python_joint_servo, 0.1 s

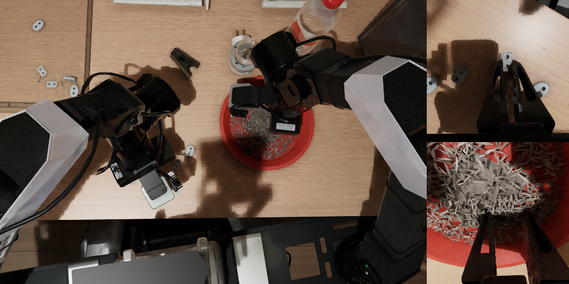R joints 22 115 -54 23 -1 -55, 274 -224 15, -1 1 -100, 97 -24 -1, 26. L joints -49 135 -86 44 -21 111, 179 16 19, -47 -19 -87, -37 93 0, 8. Camera 149 -19 850, 10 -9 -99, -14 -99 8
right.servo_j([0.380, 2.003, -0.949, 0.405, -0.024, -0.960])
right.gripper.move(0.026)
left.servo_j([-0.847, 2.364, -1.496, 0.771, -0.371, 1.935])
left.gripper.move(0.008)

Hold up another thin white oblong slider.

right.gripper.move(0.021)
left.gripper.move(0.003)
